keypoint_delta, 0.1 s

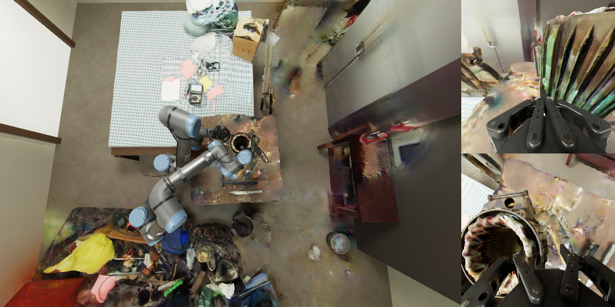R 117 1213 180, 13 97 20, 50 11 -86, 75. L 20 1309 342, 92 39 0, 0 0 -100, 0. Camera 1391, 0 99 15, 100 0 0

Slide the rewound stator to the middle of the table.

R502498496498500502502500494 L501500497500499503500500494
